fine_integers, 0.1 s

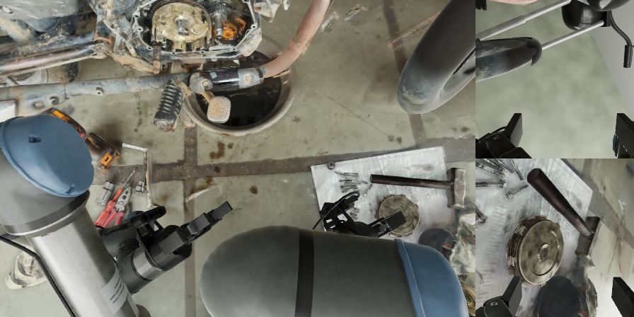R 427 -444 122, 48 -62 -62, 38 -49 79, 83. L 351 -75 358, 60 -67 44, -41 22 89, 88. Camera 291 -183 961, 26 15 -95, 20 -97 -10
42700,-44416,12231,21378,7286,3578,8304,35085,-7516,35769,11021,3245,7929,8760

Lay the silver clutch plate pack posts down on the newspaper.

42728,-44416,13549,21382,7299,3570,8727,35092,-7512,35760,11020,3231,7937,8760
